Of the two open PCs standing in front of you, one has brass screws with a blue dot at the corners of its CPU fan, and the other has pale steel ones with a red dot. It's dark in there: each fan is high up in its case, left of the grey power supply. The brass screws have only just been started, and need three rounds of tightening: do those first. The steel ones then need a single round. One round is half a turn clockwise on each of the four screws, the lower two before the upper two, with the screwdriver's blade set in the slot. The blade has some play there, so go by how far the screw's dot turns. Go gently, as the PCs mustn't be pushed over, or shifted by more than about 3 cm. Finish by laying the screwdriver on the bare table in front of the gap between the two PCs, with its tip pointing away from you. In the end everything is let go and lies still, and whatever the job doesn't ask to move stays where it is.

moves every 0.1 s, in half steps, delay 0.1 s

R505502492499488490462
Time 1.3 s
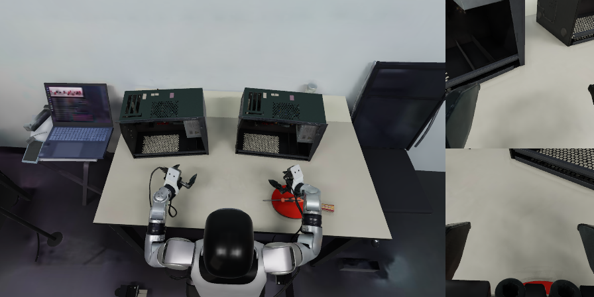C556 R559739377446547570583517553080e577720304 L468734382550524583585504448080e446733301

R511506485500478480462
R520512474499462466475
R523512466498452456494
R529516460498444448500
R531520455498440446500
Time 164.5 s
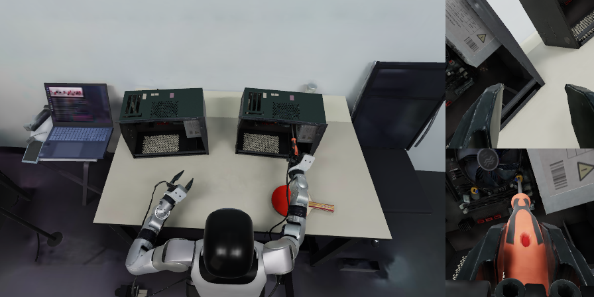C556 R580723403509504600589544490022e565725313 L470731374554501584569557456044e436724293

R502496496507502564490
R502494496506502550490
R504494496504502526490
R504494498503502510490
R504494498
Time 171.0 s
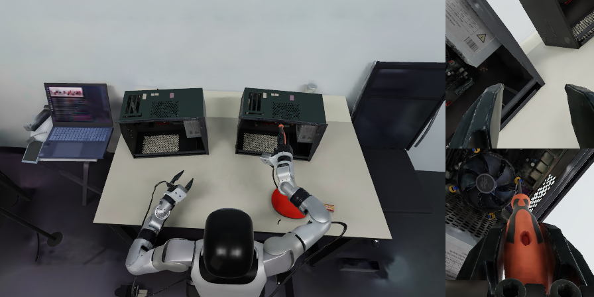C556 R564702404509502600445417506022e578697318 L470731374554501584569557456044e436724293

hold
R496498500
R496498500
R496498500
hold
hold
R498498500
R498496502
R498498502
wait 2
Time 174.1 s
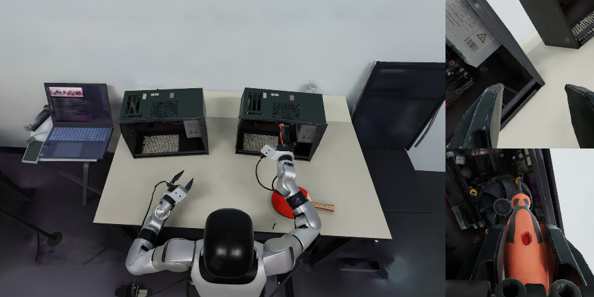C556 R564703405510502599542409497022e573710318 L470731374554501584569557456044e436724293

R510502497506502580490
R510504495506502578490
R508504495506502578490
R506504496506502578490
R506504496506502578490
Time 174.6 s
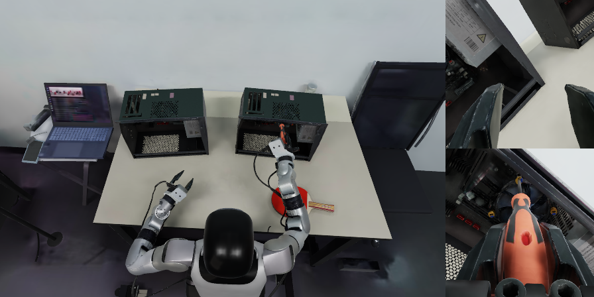C556 R563703405510503599587451493022e567717319 L470731374554501584569557456044e436724293

R504506496508500578490
R504504496508500578490
R502504496508502578490
R500504498508502578490
R500502498508502576490
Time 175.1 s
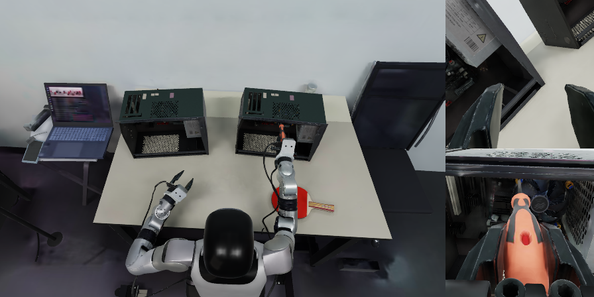C556 R563704405510503599599512490022e558723320 L470731374554501584569557456044e436724293

R500500498506500576490
R500500496506500576490
R498500496508500576490
R498498496508502574490
R498498498508502574490
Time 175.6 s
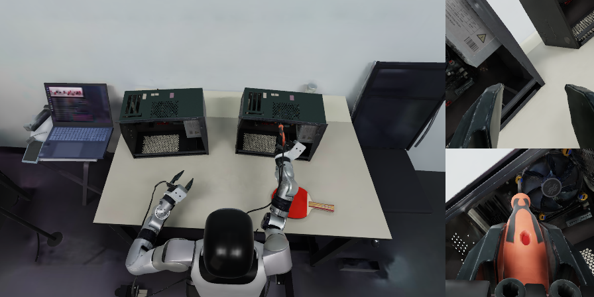C556 R562703405509503600573568491022e548724323 L470731374554501584569557456044e436724293

R498496498507502560490
R500496498506502546490
R500496498502502524490
R500496498501502508490
R498494498
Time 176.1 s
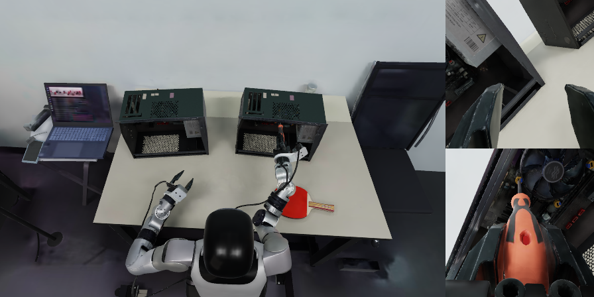C556 R563703405508503600546589494022e542723324 L470731374554501584569557456044e436724293

R498494498
R498494498
R498494498
R500496498
R500496498
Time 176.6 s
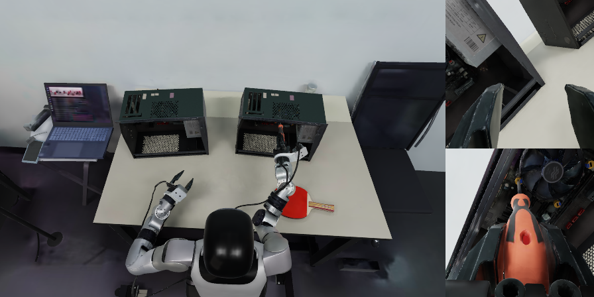C556 R563703405509504600546588493022e542723324 L470731374554501584569557456044e436724293

hold
hold
hold
hold
R499498492501498486490
R501500484498498472490
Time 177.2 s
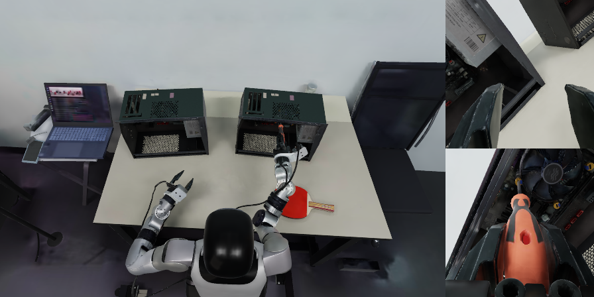C556 R563703405509503600549587493022e543724323 L470731374554501584569557456044e436724293

R499500482497498468490
R485496487498494472490
R473490494498490448490
R482490495496492420490
R488492495492492398490
